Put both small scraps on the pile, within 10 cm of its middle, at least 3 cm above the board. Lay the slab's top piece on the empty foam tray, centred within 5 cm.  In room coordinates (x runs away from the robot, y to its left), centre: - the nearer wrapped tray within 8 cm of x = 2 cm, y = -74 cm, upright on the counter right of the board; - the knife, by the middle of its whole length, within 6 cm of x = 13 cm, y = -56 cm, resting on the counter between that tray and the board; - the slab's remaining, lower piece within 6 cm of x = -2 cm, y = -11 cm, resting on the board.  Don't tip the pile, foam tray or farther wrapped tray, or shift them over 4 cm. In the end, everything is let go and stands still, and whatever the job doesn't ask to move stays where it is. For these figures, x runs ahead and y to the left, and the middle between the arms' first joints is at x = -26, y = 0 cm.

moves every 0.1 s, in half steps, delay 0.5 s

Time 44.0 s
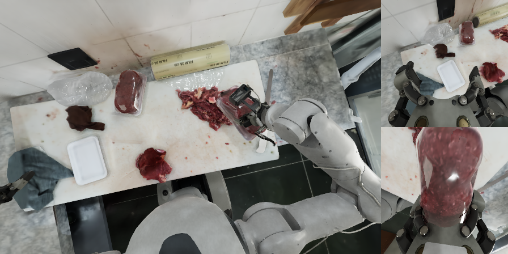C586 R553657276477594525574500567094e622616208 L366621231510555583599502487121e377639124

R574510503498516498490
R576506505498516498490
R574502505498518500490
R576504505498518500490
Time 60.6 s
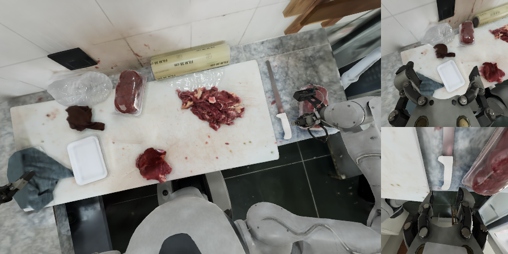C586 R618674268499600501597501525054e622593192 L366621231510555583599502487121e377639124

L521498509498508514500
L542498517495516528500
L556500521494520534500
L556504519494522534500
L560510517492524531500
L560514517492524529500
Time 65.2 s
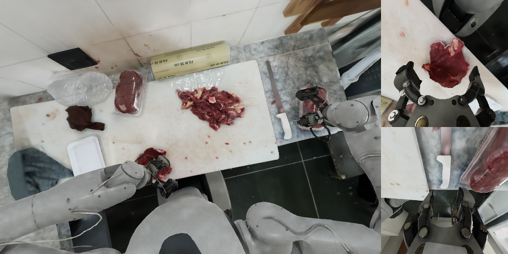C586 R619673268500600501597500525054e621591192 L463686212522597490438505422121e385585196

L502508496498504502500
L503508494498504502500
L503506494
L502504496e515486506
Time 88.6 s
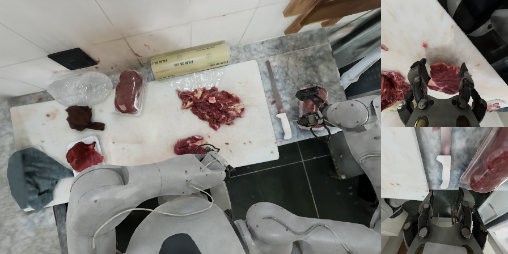C586 R619673268500600501597500525055e621591192 L516695226502600501439503421075e451586220

L504500500500500498523
L504500500500500498523
L502500500500500498519
hold
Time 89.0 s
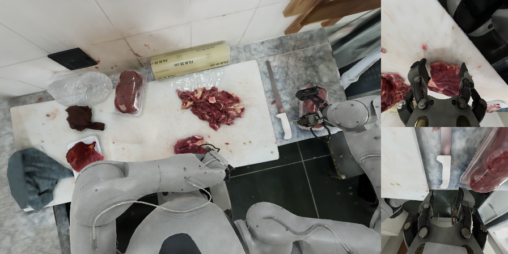C586 R619673268500600501597500525055e621591192 L517697226502600501439502421075e449590221

hold
hold
hold
L500490500
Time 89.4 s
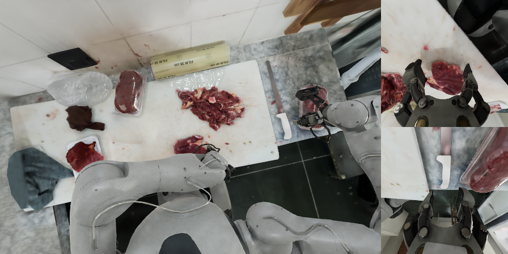C586 R619673268500600501597500525055e621591192 L517696226503600501439503421094e449590221

L498478500
L498446502
L500422502
L502410504e482454484
L502408504e483450478
L502406504
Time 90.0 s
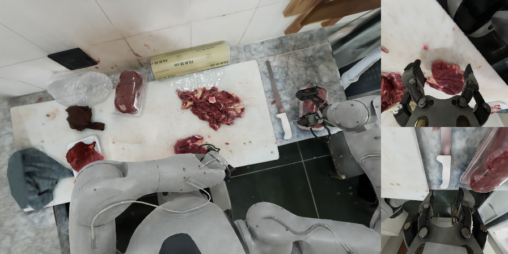C586 R619673268500600501597500525055e621591192 L517695226503600501439503421096e448589221

L501406506
L501444506
L502480504e506478487
Le507486491
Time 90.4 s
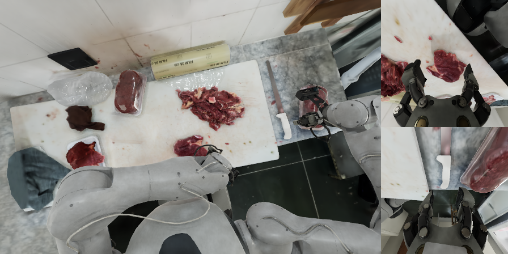C586 R619673268500600501597500525055e621591192 L517681225503600500439502421096e445582219

L496500502
hold
hold
hold
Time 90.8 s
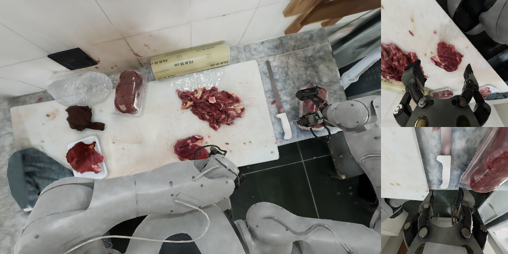C586 R619673268500600501597500525055e621591192 L517667226504600501439503421096e443574215

hold
hold
hold
hold
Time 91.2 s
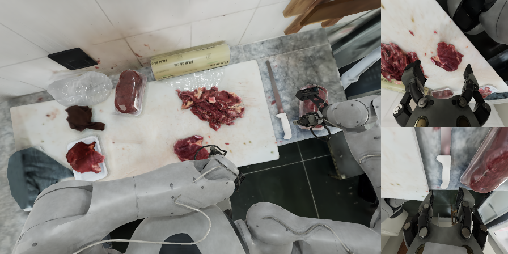C586 R619673268500600501597500525055e621591192 L517666226504600501439503421096e443573214

hold
hold
hold
hold
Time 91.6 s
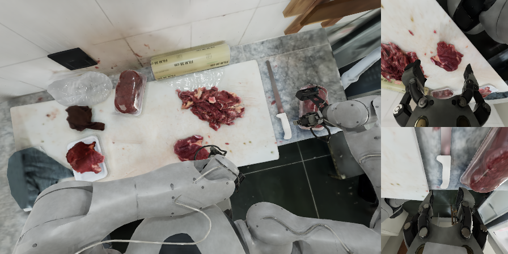C586 R619673268500600501597500525055e621591192 L517666226503600502439503421096e443573214

hold
hold
hold
hold
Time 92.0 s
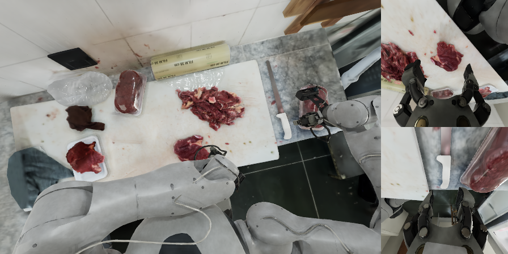C586 R619673268500600501597500525055e621591192 L517666226503600501439503421096e443573214

done
